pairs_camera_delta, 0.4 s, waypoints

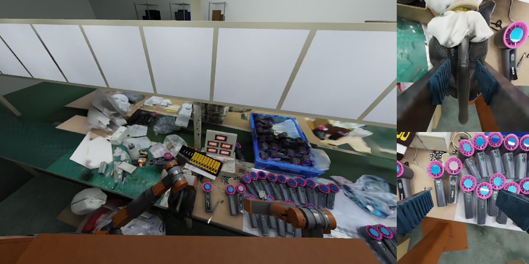R 268 329 625, 4 35 93, 100 6 -6, 88. L -81 289 723, 6 57 82, 97 16 -18, 32. Base. Camera 821, 0 -75 -66

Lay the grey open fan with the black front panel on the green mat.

R: position x=-1 y=+0 z=+0 rotation rx=+0.0 ry=-0.2 rz=-0.2 | L: position x=+50 y=-16 z=-27 rotation rx=-0.3 ry=-3.4 rz=-3.5 grip=+10 | base forward=+0 left=+0 turn_left=+0.0
